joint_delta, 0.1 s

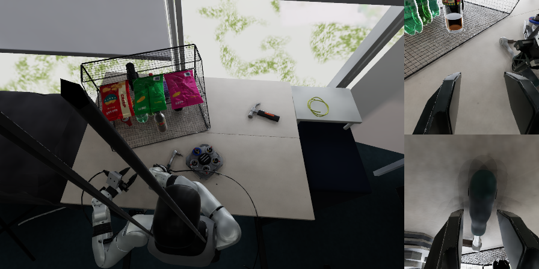R joints -97 28 95 62 -16 8 71, 277 139 15, 43 -10 -90, 27 96 2, 32. L joints 26 40 39 -18 -39 14 -49, 227 271 102, 86 -44 -25, -46 -89 -1, 40. Camera -42 -44 986, 48 2 -88, 9 -100 2

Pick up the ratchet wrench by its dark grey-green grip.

R503507503510499494499499 L500500500500500500500501
